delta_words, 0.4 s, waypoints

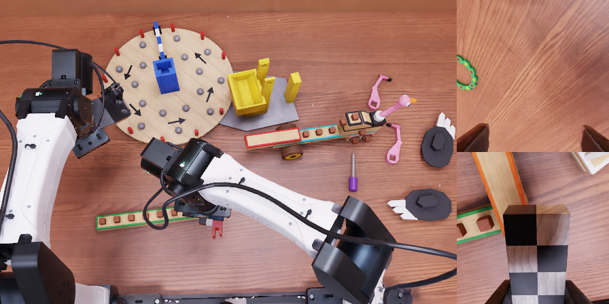R -31 778 146, 4 100 -7, 99 -5 -12, 29. L -286 728 294, -28 93 23, 52 35 -78, 56. Camera 895, 1 95 33, 100 -1 0

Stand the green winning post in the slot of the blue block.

R left 24 down 33 near 18 tipnear 2 ccw 8 close 29 L left 20 down 3 near 57 tipnear 8 cw 11 tipleft 2
